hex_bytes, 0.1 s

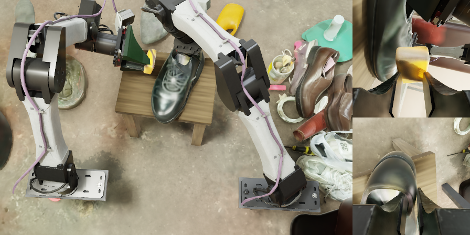R 59 962 493, 39 90 18, 89 -33 -32, 14. L -81 920 446, 97 24 -10, 24 -97 5, 30. Camera 1292, 0 95 30, 100 0 0

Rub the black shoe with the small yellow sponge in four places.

7FE7F97FD800800800FFF7407ED7E281E84D7E8CB6
